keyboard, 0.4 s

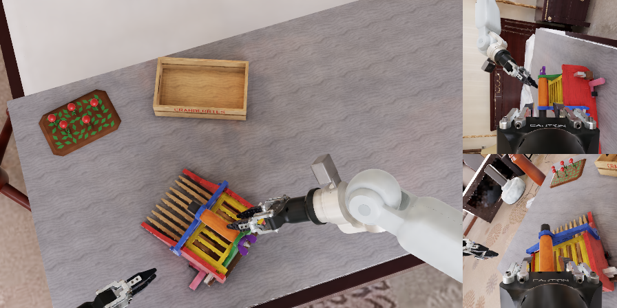R 10 1220 279, -82 57 -2, 44 66 61, 46. L -155 1207 168, 79 22 57, -14 97 -18, 35. Camera 1458, 0 95 33, 100 0 0

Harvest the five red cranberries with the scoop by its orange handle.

R> a8 f6 w4 k4 q2 j1 x1
